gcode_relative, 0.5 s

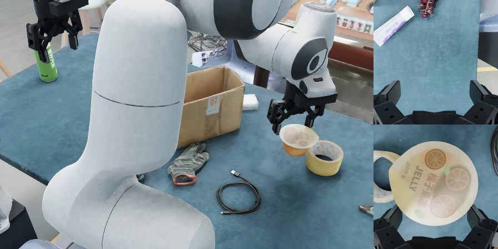R 573 -299 125, 0 0 -100, -73 68 0, 79. L 322 244 293, -4 0 -100, -100 1 4, 85. Camera -240 -511 796, 64 43 -64, 55 -83 0

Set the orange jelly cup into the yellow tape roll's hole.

T1 G91 G1 X0.8 Y-0.1 Z0.1 A0.0 B0.0 C0.0 S60.0
